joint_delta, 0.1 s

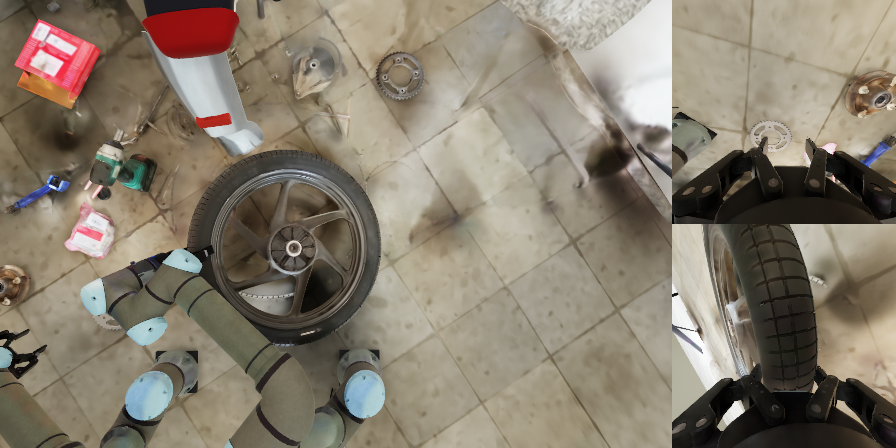R joints 141 -61 76 -91 -128 51, 415 162 209, 35 -54 -77, 0 82 -57, 83. L joints 152 -97 120 -106 -113 109, 149 651 178, 29 -28 -91, 69 72 0, 64. Camera 449 -196 1374, 3 -2 -100, 0 -100 2

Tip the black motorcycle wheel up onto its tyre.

R492480504499505493477 L500500500500500500501
